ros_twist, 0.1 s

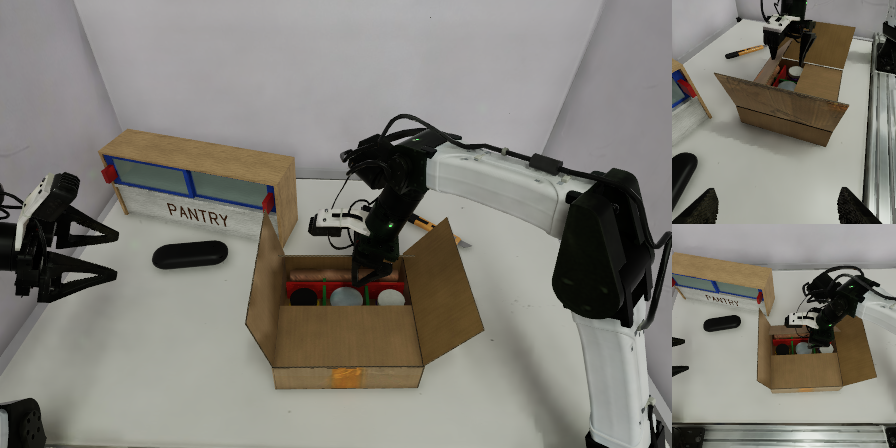R 307 -57 142, -1 34 -94, -100 6 3, 74. L 189 284 276, 32 -85 -42, -94 -35 1, 74. Camera -183 -18 678, 74 0 -67, 2 -100 2

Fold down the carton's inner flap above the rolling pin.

right_twist: {linear: {x: -0.062, y: -0.012, z: -0.063}, angular: {x: -0.04, y: 0.04, z: 0.04}}
right_gripper: {position: 0.075}
left_twist: {linear: {x: 0.000, y: 0.000, z: 0.000}, angular: {x: 0.00, y: 0.00, z: 0.00}}
left_gripper: {position: 0.075}
